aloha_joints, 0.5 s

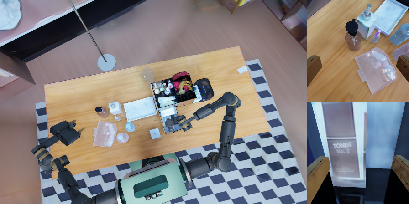R joints 6 60 138 125 69 -51 -77, 306 -258 91, -1 8 -100, -6 -100 -8, 57. L joints -142 -60 106 -123 -74 109 -6, 472 353 341, 36 -53 -77, -82 -57 0, 72. Camera 227 -75 1475, 21 -7 -98, -31 -95 0
[-2.481, -1.054, 1.855, -2.144, -1.292, 1.904, -0.103, 1.00, 0.105, 1.049, 2.401, 2.188, 1.202, -0.885, -1.335, 0.79]

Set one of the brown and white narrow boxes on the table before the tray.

[-2.478, -1.050, 1.847, -2.144, -1.292, 1.903, -0.101, 1.00, 0.135, 1.185, 2.463, 2.119, 1.342, -0.975, -1.345, 1.00]
